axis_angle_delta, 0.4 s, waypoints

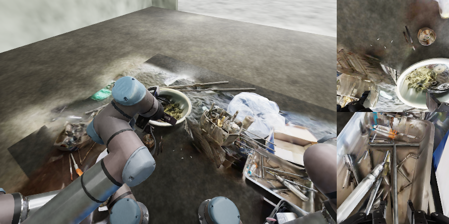R 173 -761 79, 17 41 -90, 92 -38 0, 37. L 339 36 421, 40 -29 -87, 57 82 -1, 88. Camera -57 27 911, 66 -2 -75, -3 -100 0

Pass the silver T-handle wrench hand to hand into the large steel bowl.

right position: 0.6 1.8 -3.6; rotation: -0.51 -0.04 -0.86 0.5; gripper: 3.4
